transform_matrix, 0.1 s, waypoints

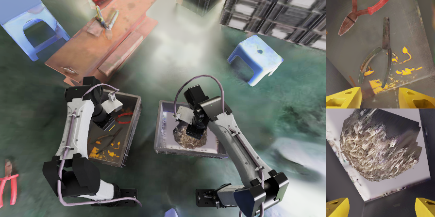R 284 -121 177, 11 -4 -99, 91 -40 11, 60. L 300 268 154, -6 -2 -100, -60 -80 5, 33. Camera 66 27 877, 39 -1 -92, 1 -100 1
right matrix: 0.406 0.908 0.107 0.284 0.914 -0.404 -0.039 -0.121 0.008 0.114 -0.994 0.177; gripper: 0.060
left matrix: 0.795 -0.604 -0.057 0.300 -0.606 -0.796 -0.016 0.268 -0.036 0.047 -0.998 0.154; gripper: 0.033

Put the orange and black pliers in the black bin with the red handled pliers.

right matrix: 0.400 0.910 0.110 0.284 0.916 -0.399 -0.030 -0.120 0.017 0.113 -0.993 0.177
left matrix: 0.794 -0.607 -0.012 0.299 -0.607 -0.794 -0.005 0.270 -0.006 0.011 -1.000 0.170; gripper: 0.034
